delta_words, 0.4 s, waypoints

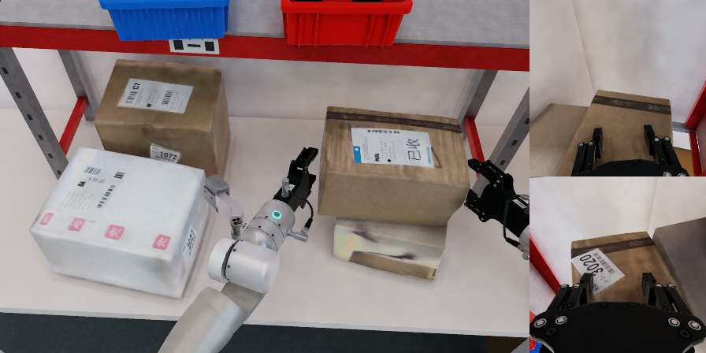R 351 672 515, -41 22 89, -2 97 -25, 50. L 80 677 545, 43 25 87, 1 -96 27, 50. Camera 868, 0 79 61, 100 0 0

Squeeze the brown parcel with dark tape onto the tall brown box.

R left 28 away 3 tipaway 0 close 1 L right 28 near 2 tipaway 1 tipleft 1
